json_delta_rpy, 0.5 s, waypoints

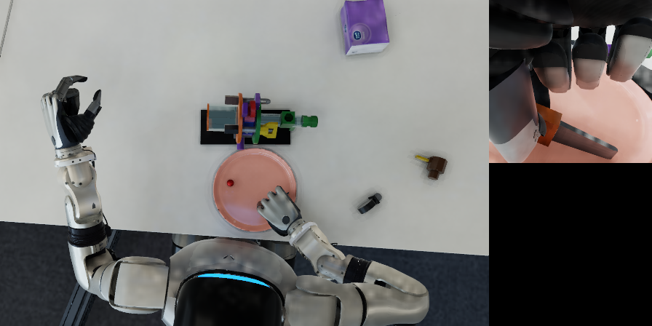R 141 -74 19, 11 -6 -99, -57 -82 -1, 10, tips -9 -86 121, -11 -108 121, -1 -82 78, 13 -84 74, 29 -88 66. L 305 279 265, 80 -60 3, 49 67 56, 23, tips 21 72 133, 19 108 131, 20 80 83, 32 82 74, 44 86 63. Camera 132 -11 899, 12 2 -99, 13 -99 0

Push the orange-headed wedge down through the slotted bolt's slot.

{"right": {"position": {"x": 16.9, "y": -17.9, "z": 55.2}, "rotation": {"roll": 5.9, "pitch": 4.2, "yaw": -2.5}, "grip": 0.00, "ring": {"ring_x": 0.0, "ring_y": 0.0, "ring_z": -0.2}}, "left": {"position": {"x": -0.1, "y": -0.3, "z": 0.2}, "grip": 0.30, "thumb": {"thumb_x": 0.2, "thumb_y": 0.8, "thumb_z": -0.3}, "index": {"index_x": 0.0, "index_y": -0.3, "index_z": -0.1}, "middle": {"middle_x": 0.0, "middle_y": 0.0, "middle_z": -0.1}}}
